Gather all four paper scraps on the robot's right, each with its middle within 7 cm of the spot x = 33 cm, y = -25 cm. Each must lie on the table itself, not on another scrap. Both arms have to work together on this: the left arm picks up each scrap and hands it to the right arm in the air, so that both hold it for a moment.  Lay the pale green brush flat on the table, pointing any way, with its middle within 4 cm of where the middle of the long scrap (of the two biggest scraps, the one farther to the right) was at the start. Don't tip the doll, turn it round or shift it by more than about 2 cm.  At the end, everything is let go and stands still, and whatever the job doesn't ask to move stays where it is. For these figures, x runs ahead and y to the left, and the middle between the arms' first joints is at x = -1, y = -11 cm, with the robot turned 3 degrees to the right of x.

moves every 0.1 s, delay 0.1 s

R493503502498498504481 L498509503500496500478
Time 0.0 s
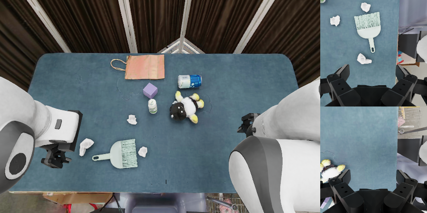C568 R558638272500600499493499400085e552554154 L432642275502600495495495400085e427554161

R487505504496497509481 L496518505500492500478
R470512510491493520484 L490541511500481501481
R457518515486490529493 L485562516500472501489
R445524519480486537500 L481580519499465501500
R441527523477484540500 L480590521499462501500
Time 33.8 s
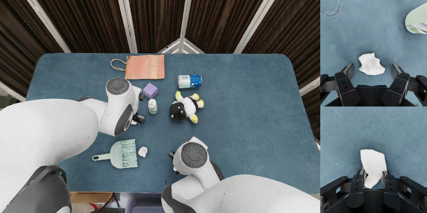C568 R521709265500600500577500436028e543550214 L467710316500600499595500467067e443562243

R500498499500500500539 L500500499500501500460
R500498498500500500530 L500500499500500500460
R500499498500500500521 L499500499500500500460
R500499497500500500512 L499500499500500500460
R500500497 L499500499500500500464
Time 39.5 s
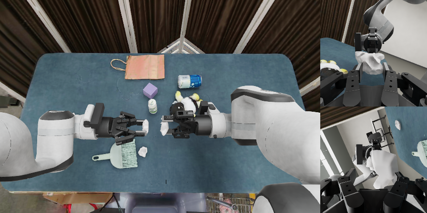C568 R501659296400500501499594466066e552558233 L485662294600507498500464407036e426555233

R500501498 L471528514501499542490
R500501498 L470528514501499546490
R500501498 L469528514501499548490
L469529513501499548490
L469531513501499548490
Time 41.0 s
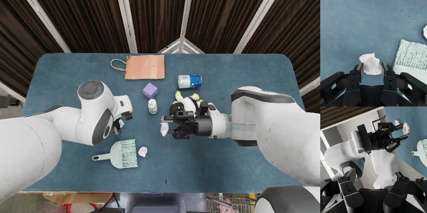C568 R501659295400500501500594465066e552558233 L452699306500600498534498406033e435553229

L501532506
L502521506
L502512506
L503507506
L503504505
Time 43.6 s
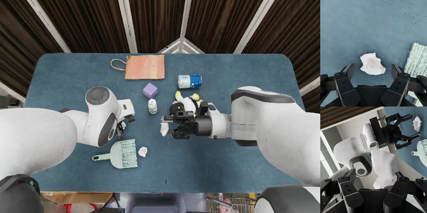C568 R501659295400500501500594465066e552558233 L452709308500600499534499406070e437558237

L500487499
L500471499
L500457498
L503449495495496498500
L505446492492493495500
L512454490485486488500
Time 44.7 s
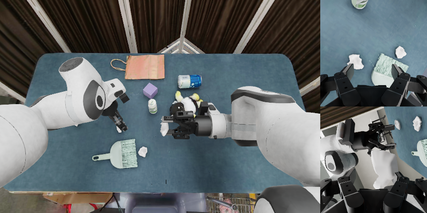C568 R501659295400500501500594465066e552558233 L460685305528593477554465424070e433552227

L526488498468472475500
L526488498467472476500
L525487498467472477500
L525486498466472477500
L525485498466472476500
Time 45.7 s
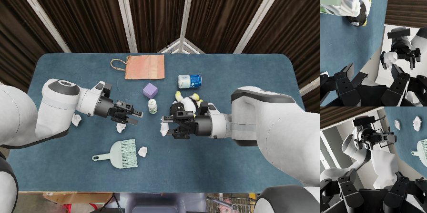C568 R501659295400500501500594465066e552558233 L481671305594527478530405513070e425561243

L520486488470479479500
L516488488475483483500
L510491488482491489500
L505494490488496494500
L502496491491499496500
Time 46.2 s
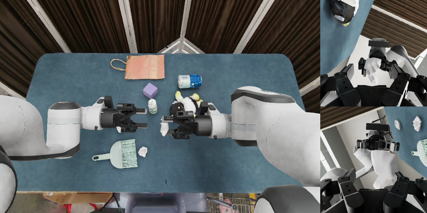C568 R501659295400500501500594465066e552558233 L487667304600502499502409542070e423562245

L500496492493501497500
L500496492493501498500
L501497491494502498500
L501498492495502499500
L501499493497501499500
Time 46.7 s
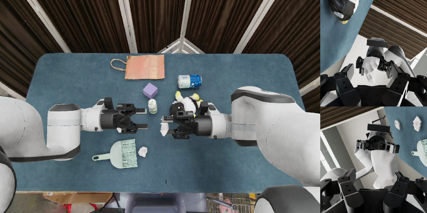C568 R501659295400500501500594465066e552558233 L487666303600499500500411546070e423562245

L500500495
L500500497
hold
hold
hold
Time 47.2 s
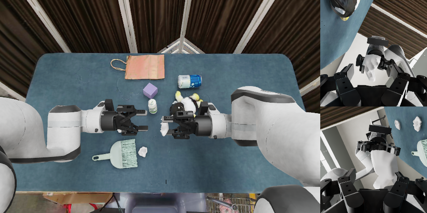C568 R501659295400500501500594465066e552558233 L487666302600498499499412548070e423562245

L502500499504500499500
L505500499507500497500
L511501497514498493500
L517503496520496490500
L523506498520495489500
L527508499519494489500
L529507502513495492500
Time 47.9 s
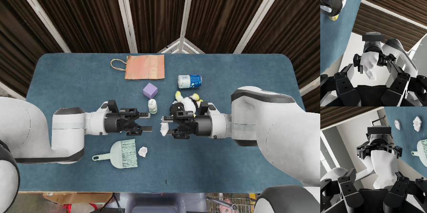C568 R501659295400500501500594465066e552558233 L492664300600490499491406534070e423563247

L530505504509496495500
L528503506505497497500
L526502506504497499500
L520504507503497500500
L514507507503497501500
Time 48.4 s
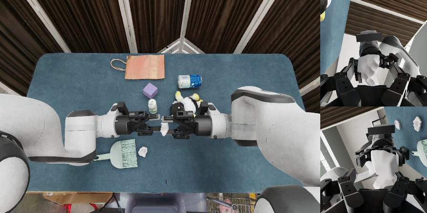C568 R501659295400500501500594465066e552558233 L501663299599484500484405527070e425566249

L508508507503498501500
L505509507503498502500
L505509507503498502500
L505509507503498502500
L505509507503498502500
L505508506
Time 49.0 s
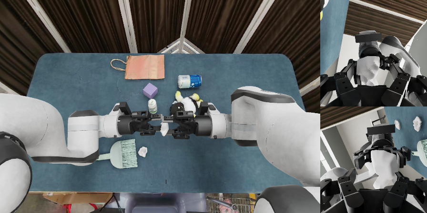C568 R501659295400500501500594465066e552558233 L503663299599484501484405525070e426566250

L504506504
L502505503
L500503502500499499460
L499502501499499499460
L499500500499500499460
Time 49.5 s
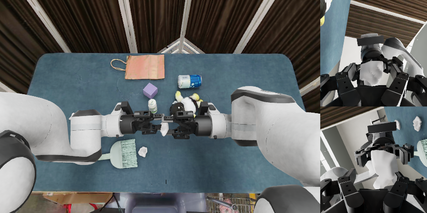C568 R501659295400500501500594465066e552558233 L504665300599485502485404524062e427566251

L499499500500500500460
L499498500500500500460
L499498500500500500460
L499498499500500500468
L499498499500500500470
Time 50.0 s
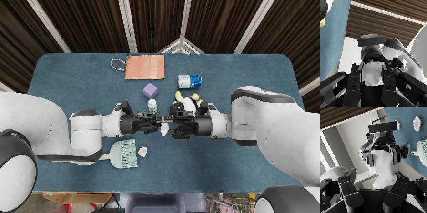C568 R501659295400500501500594465066e552558233 L504666301599485502485404524030e427567251

L499498499500500500470
L499498499500500500470
L499498499
L499498499
L499498499
L499498499
L499498499
L499498499
L499498498
L500498498
L500498498
L500498498
L500499498
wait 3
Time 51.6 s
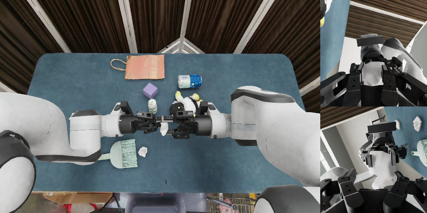C568 R501659295400500501500594465066e552558233 L504665301599485502485404523030e427566250

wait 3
R501501499
R501502497
R501503494
R501505491
R501506489
R501507488
R501506490
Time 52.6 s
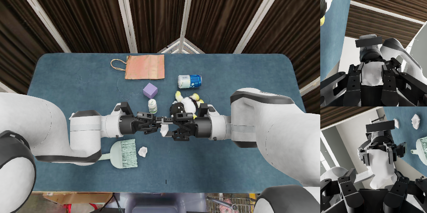C568 R501660293400500500500593464066e552558233 L504665300599485502485404524030e427566250

R502505492
R502503494504500500500
R502503496504500500500
R502502497504500500500
R502502497503500500500
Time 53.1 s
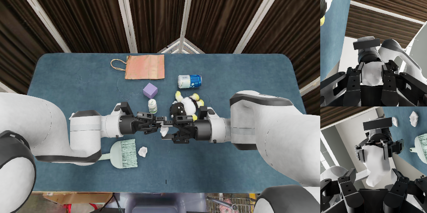C568 R500661291400500500500593463066e552558233 L504665300599485502485404524030e427566250

R502502498503501500500
R502502498
R502501499
hold
hold
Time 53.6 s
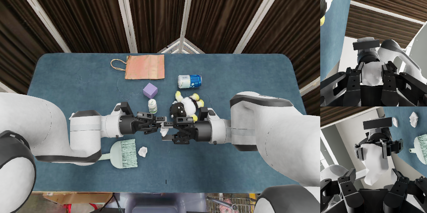C568 R501662290400500500500594465066e552558233 L504665300599485502485404524030e427566250

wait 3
R500500501501499498500
R500501501501499496500
R501502502502498491500
R502503503503496486500
R502502504504495483500
R501500506505495481500
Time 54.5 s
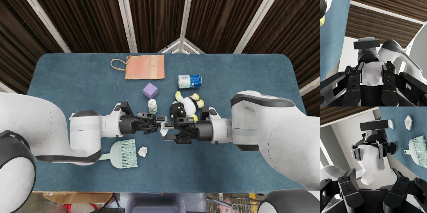C568 R502664291400507500507595468066e552557231 L504665300599485502485404524030e427566250

R500499506503495482500
R499498506502496483500
R499498505500497487500
R498498504499498491500
R498499503498499494500
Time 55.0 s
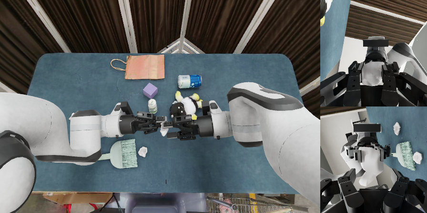C568 R503664292403524496525594475066e552553223 L504665300599485502485404524030e427566250

R498500502498500496500
R498501502498500496500
R498500502497500497500
R497499501498499498460
R498498502499500498460
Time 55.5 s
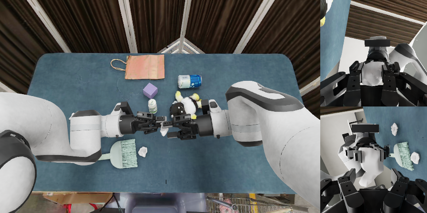C568 R503664292404528495528592474065e552552222 L504665300599485502485404524030e427566251

R500499502499500499460
R501499502500500500460
R501500501500500500460
R501501500500500500466
R501501500500500500468
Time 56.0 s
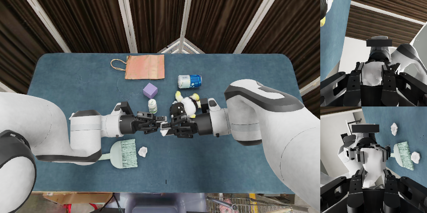C568 R503664293404529495529592473032e552552221 L504665301599485502485404524030e427566251

R500501500500500500468
R500501500500500500468
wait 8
L500499500500500499538
L500499500500500499538
L500499500500500499538
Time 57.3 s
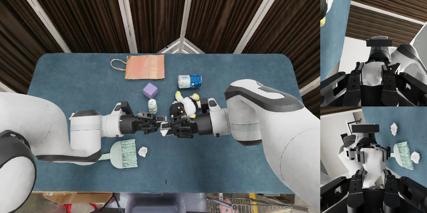C568 R503664293404529495529592473032e552552221 L504665301599485502485404524034e427566251

L499499500500500500531
L500500500500500500523
L500500500500500500515
L500500500500500500506
hold
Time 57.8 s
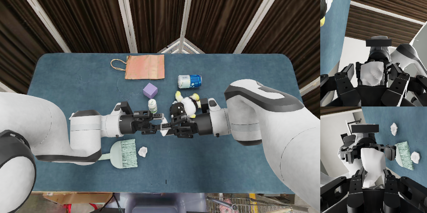C568 R503664293404529495529592473032e552552221 L504665301599485502485404524069e426567251

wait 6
R506498500 L494501499
R512497501 L488502499
R520499500500499493490 L476507499504504504500
R525500499499499488490 L466511498508508509500
R522506497497498476490 L460517498515515517500
R516509494495498466490 L460520500521519523500
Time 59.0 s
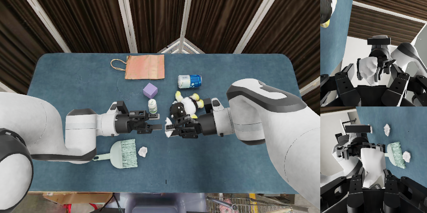C568 R508667292407537493537589474032e553552220 L498667301599488499489403522068e425566250

R508511492494498459490 L463522502526523529500
R500512489495498456490 L466522503529525532500
R497515485495499454490 L468522503531527534500
R499518482495499454490 L469522504532527534500
R502528480499502455490 L468522504532527534500
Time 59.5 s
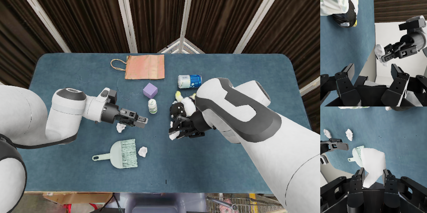C568 R513675291440578483579555472032e551549211 L484675302593525474523403491068e425564247

R505536479504504456490 L467522504532527534500
R507546476510506461490 L465521504531527533500
R508552473515508465490 L463520505531527533500
R507544476514507475490 L462519505531527533500
R506535480512507483490 L461518503531528532500
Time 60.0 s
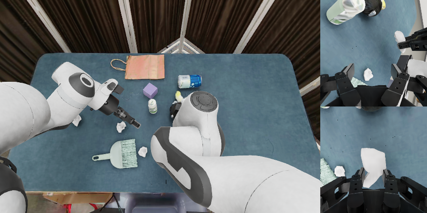C568 R514689285489599492596508473032e547548208 L473685304563569464548429448068e431559240

R504520487507506492490 L461517501531528532500
R504509494504505497490 L461515500531528531500
R503503497502504499490 L462513500530527530500
R502500498502504500490 L464511500529525529500
R502500497501504500490 L471506499524519523500
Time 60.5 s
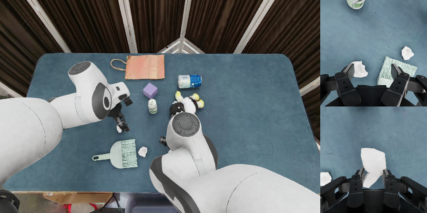C568 R515696281500600499596500472032e544549210 L460695307519596480543474414068e435555233

R502501497501504500490 L479502499519515517500
R502501496501503500490 L487497498513509510500
R502500497 L492494499509505505500
R502499498 L496492500506502503500
R501498499 L498491500505502502500
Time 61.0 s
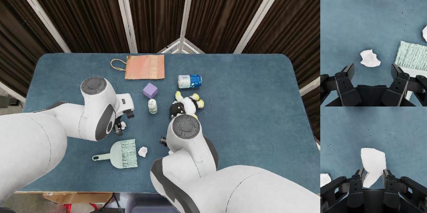C568 R515697281500600500595500469032e544549210 L453698307500600495532495405068e436553230

R501498500 L499491500504501501500
R501497500 L500491500504501501500
R501498500 L500492499504501501500
R501498500 L500494499
L500497499
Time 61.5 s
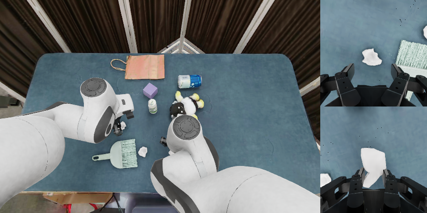C568 R515696281500600500595500468032e545549210 L453696307499600498531499405068e436553228

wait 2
L499502501
L500502501
L500502501
L500502501
L500502501
L500502501
L500502501
R500505500 L500507501
R500509500 L500511501
R499518500 L500520501
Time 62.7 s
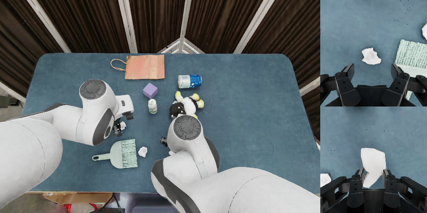C568 R516696281500600501595500468032e545549210 L453696307499600500531500405068e436552227

R499527501 L500527501499499500500
R499534502 L500531501
R499537502 L501533502
R498533503 L501529503
R498527504 L502524504
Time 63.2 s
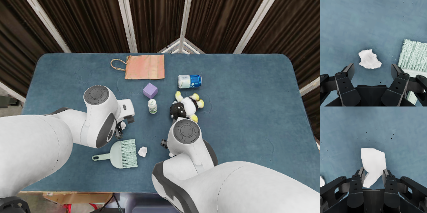C568 R516703280500600501595500468032e542550215 L452705306498600499531500405068e438555233

R497519505 L503515505
R497512507 L503508507
R496508508 L504503507
R496506508 L504501507
R496506508 L504501507
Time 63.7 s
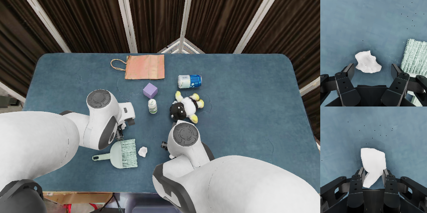C568 R516707279500600500595500468032e540552219 L452709306498600499530500405068e439558237

R496506508 L504501506
R497506507 L503502505
R498505505 L503502503
R499504503 L501502501
hold
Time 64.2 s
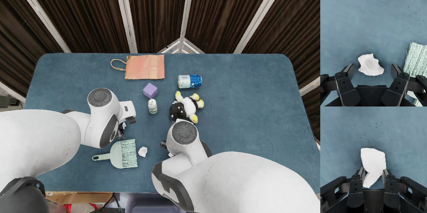C568 R515709281500600501595500468032e539553221 L453710307499600499531500405068e439558238

hold
R500498499
R500497499
R500497499
R500497499
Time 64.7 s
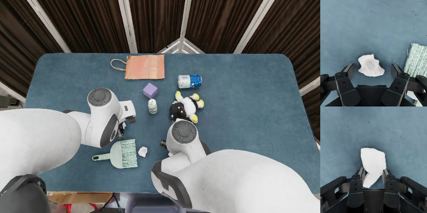C568 R515709281500600500595500468032e539554222 L453710307499600499532499405068e439558238

R500497499
R500497499
R500497499
R500497499
R500498498500500500535 L500498499500500500460
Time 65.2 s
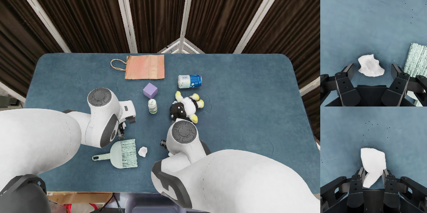C568 R515709281500600500595500468032e539554222 L453710307499600499531499405068e439558238

R500498498500500500535 L500498499500500500460
R501499497499500499535 L500498499500500500460
R501500497499500499526 L500498499500500500460
R501500497499500499517 L500498500500500500460
R501500497499500499508 L500498500500500500461
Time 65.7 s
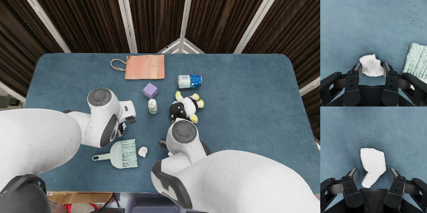C568 R515709281500600501595501469063e539554222 L453710307499600499531499405037e439558238

R501500497 L500499500500500500464
R501500497 L500499500500500500464
L500499500500500500464
L500500500
hold
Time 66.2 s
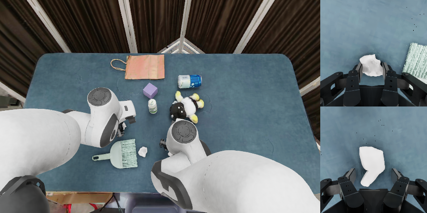C568 R515709281500600500595500469067e539554222 L453710307499600499531499405036e439558238

hold
hold
hold
hold
hold
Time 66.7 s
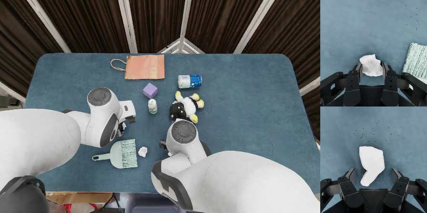C568 R515709281500600500595500469067e539553221 L453710307499600499531499405036e439558238

hold
R500494500 L500494499
R500487500 L500487499
R500472501 L500472500
R500458501 L500458500
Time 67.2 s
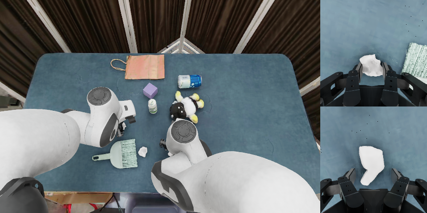C568 R515707281501600500595499469067e540553220 L453708307499600498531499405036e439557236

R497449502497500505500 L503448498501500494490
R495444503495500510500 L507444496501500489490
R490447507488500521500 L514449490501500477490
R485452511482499530500 L519455484501500468490
R482458517478499537500 L523462480501500460490
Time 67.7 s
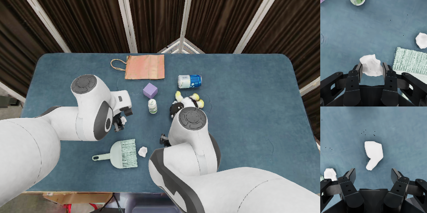C568 R514691280491599491594505466067e546548207 L457691308514599498532493405036e435551225

R480462524477499540500 L525465479501500456490
R479468528481500542500 L525466480501500455490
R478473531486501544500 L525467482501499455490
R479480532496504545500 L524468483501499455490
R480483532504507546500 L524469483501499455490
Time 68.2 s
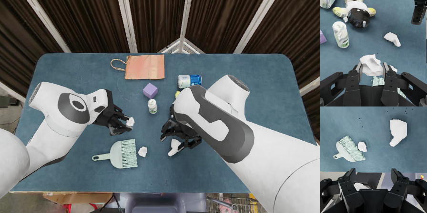C568 R508674282446578468582540458067e550548210 L470677302567574497523476406036e430549218

R482484531511511546500 L523471483500499455490
R484482530514513546500 L523475484499498455490
R486481529516515546500 L521482485498498459490
R489482527517516546500 L519487487497499462490
R492486525517516541500 L513496489497499473490
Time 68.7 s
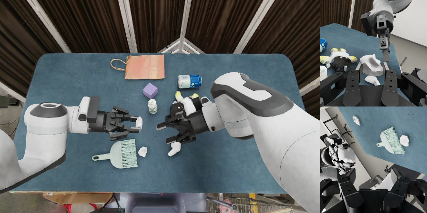C568 R500663288409537482541579455067e552551219 L481661296597523498506468405036e427551224

R495491524515515536500 L507502492496500481490
R498498521512512525500 L502507496496500490490
R499503519509510516500 L499508498497501496490
R500506517507508509500 L498509499497501499490
R500506516506506505500 L498510499497501500490
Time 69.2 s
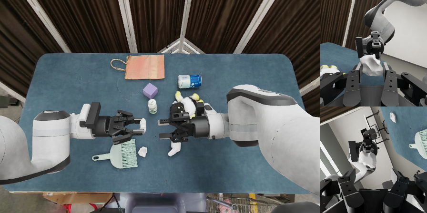C568 R498658291400503495505592461067e553556229 L484658294600502499500468405036e425554232

R501506515506506503500 L498510498496501500490
R502506515505505502500 L498511498496501500490
R503506515505505502500 L498510498496501500490
R503507513504504501500 L498508498497501501490
R502507510503503501500 L499504499
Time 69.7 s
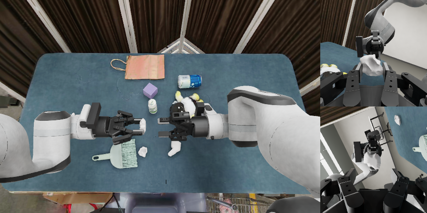C568 R498658293400500499501593464067e553557230 L483659294600501499500466406036e425555234

R501506507
R499504504
R499501501 L500499498
L500499498
R499498499 L500499497
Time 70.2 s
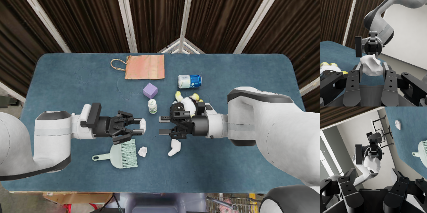C568 R498660295400500501499594466067e554558233 L483660294600501499499465406036e425556235

R500498499 L500499498
R500498498
R500498498
R500498498
R500498498
R500498498
R500498498
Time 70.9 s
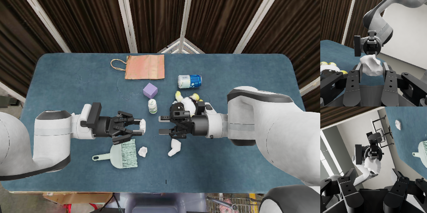C568 R498660295400500501499594466067e554558233 L483660294600502498499465406036e425556235

R500498498
R500498498
R500498498 L500502499
R500499498 L500502499
R500499498 L500502499
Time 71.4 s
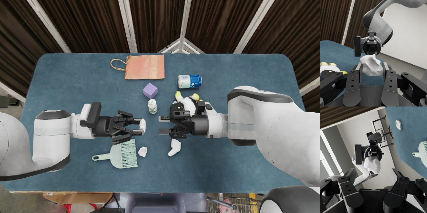C568 R498659296400500501499594467067e554558233 L483660294600502498499465406036e425555235

R500500498 L500502499
R500500498
hold
hold
R496500499
R491500500501500500500
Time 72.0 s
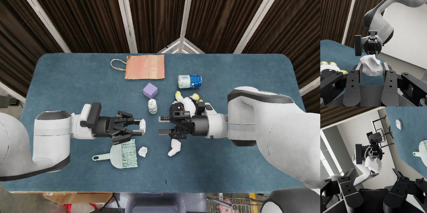C568 R498659295400499501499594466067e554558232 L483660294600502498499465406036e425555235

R482499500502500500500
R474499500503501500500
R468499502503502500500
R466501502503502500500
R470503502503502499500
